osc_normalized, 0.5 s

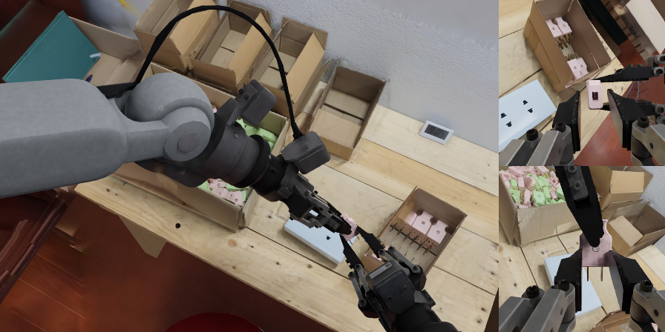R 566 -33 162, 59 69 -42, 80 -52 28, 25. L 570 -13 173, 13 -74 -66, -57 -60 56, 24. Camera 318 3 837, 38 19 -91, 45 -89 0

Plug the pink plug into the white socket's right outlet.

[0.000, 0.000, 0.000, 0.000, 0.000, 0.000, 1.00, 0.007, -0.026, -0.024, -0.014, -0.013, -0.002, 1.00]
